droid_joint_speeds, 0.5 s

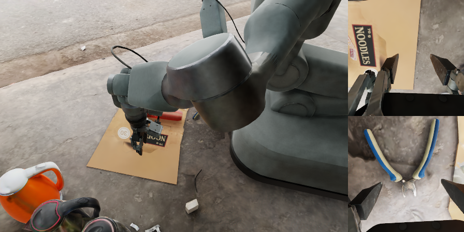R joints 2 64 -109 107 82 -38 33, 173 -110 64, 1 1 -100, 98 -19 1, 99. L joints -10 -25 78 -97 45 -40 47, 380 342 198, -1 0 -100, -6 100 0, 56. Camera 149 762 869, 17 -66 -73, -97 -24 -1

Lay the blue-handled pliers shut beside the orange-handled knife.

[0.11, 0.19, -0.17, 0.00, 0.12, 0.13, 0.02, 0.01, 0.00, 0.00, 0.00, 0.00, 0.00, 0.00, 0.00, 0.44]
